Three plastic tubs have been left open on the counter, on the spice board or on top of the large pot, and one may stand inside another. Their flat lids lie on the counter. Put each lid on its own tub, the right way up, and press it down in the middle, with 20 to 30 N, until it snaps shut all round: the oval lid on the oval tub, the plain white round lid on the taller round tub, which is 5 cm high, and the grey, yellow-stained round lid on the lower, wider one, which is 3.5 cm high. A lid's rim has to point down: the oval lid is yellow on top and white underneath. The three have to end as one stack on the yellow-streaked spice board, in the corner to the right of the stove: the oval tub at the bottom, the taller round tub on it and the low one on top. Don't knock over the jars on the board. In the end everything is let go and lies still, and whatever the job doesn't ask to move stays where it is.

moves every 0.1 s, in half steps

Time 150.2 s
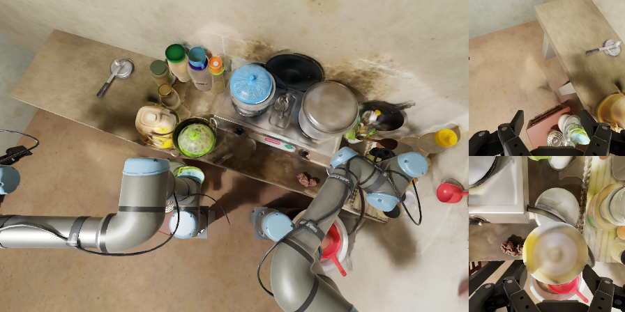C576 R636741280500600500594500465085 L307700293482592535571488570088

R706530441
R673536433
R613528445
R551514472
R513502494
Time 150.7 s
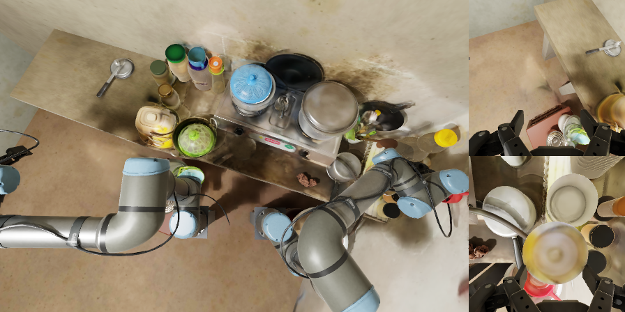C576 R665747269500600500594500465085 L307700293482592535571488570088

hold
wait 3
R531506532
R583526594
R604536618
R566528577
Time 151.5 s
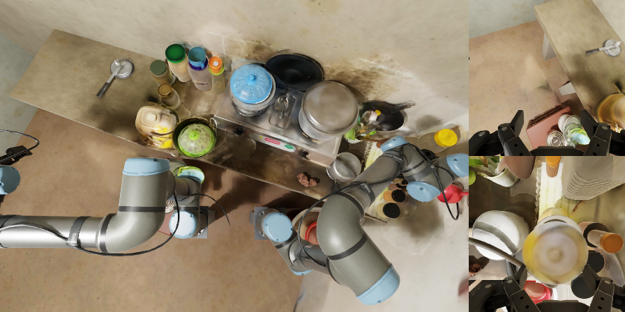C576 R678751284500600500594500465085 L307700293482592535571488570088

R518510521
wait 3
R500502500
hold
R500506500
R498506499
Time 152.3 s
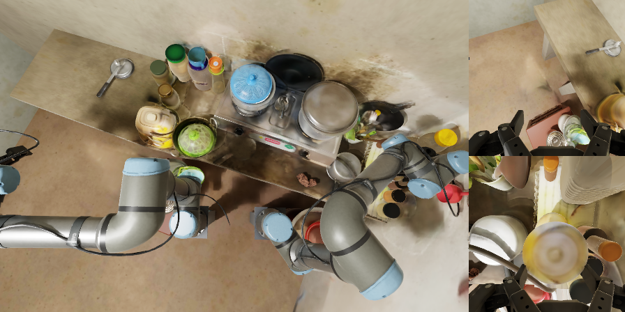C576 R679752285500600500594500465085 L307700293482592535571488570088

R500508500
R500506500
R500506500
R500508500
R500508500
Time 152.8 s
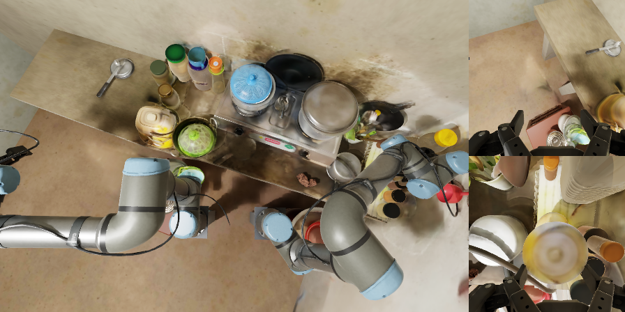C576 R679753285500600500594500465085 L307700293482592535571488570088

R500508500
R500506500
R500508500
R500508500
R500508500
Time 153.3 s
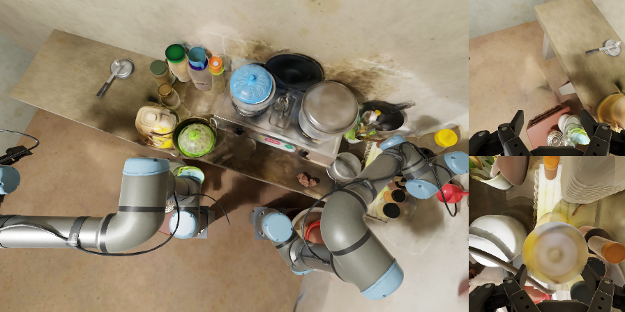C576 R679754285500600500594500465085 L307700293482592535571488570088

R502506501
R500506500
R500508500
R500508500
R500508500
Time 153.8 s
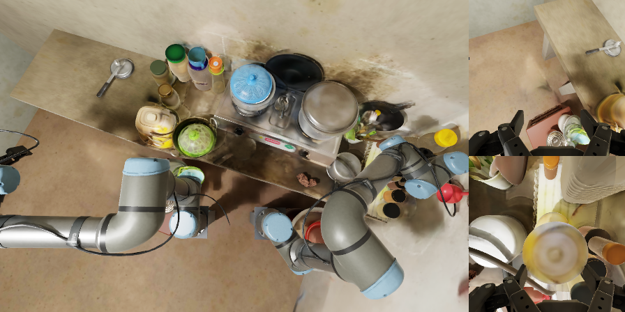C576 R679755285500600500594500465085 L307700293482592535571488570088

R500500500
hold
hold
hold
hold
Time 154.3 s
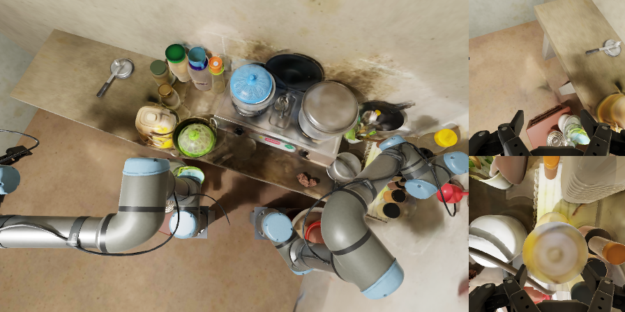C576 R679755285500600500594500465085 L307700293482592535571488570088

R502500501500500500514
hold
R500500500
hold
R499496497
R496494492
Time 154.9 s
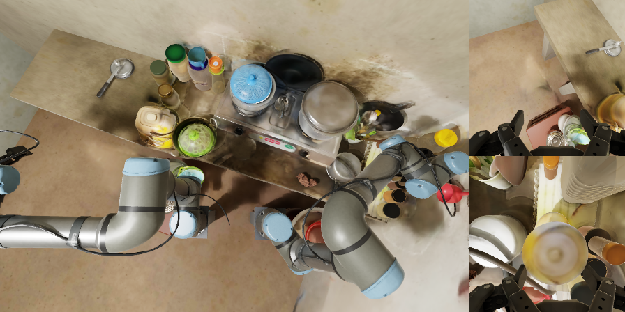C576 R679755285500600500594500465087 L307700293482592535571488570088

R498490493
R499488496
R500478500505500498500
R500468500513500494500
R502464501520500492500
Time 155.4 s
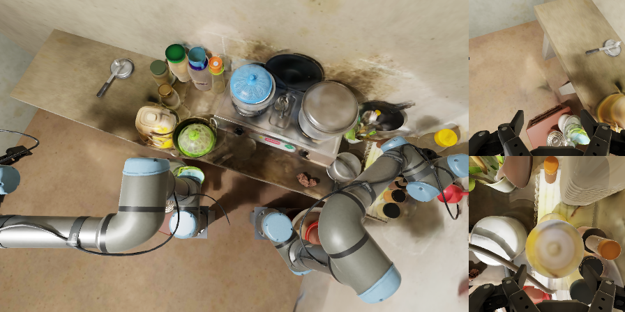C576 R679750285502600505594500465087 L307700293482592535571488570088

R500470500524500492500
R504472512527500491460
R508472524530500487460
R512472532530500487460
R512474532530500487460
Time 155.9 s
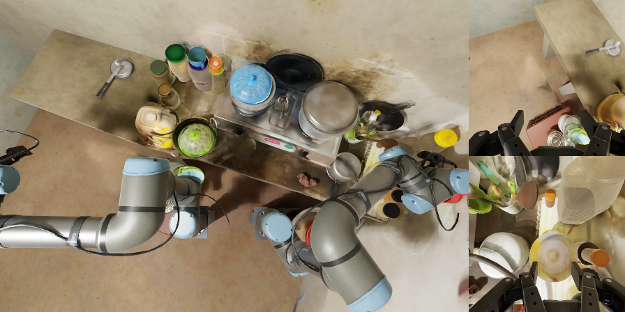C576 R680745288509597524594500465055 L307700293482592535571488570088

R508482520519500494460
R504492508508500496460
R501498498500500500470
R501500498500500500485
R500498500500500500495
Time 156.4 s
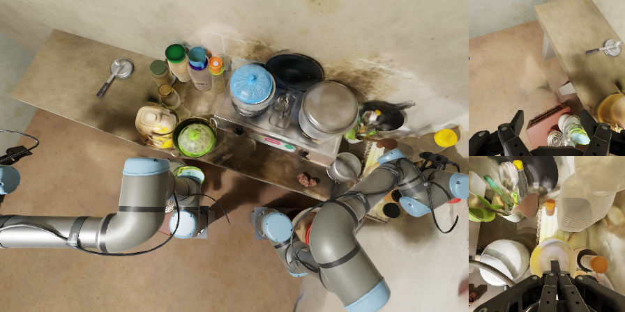C576 R681743291512594532594500465000 L307700293482592535571488570088

hold
hold
hold
hold
R502512507
R506534519
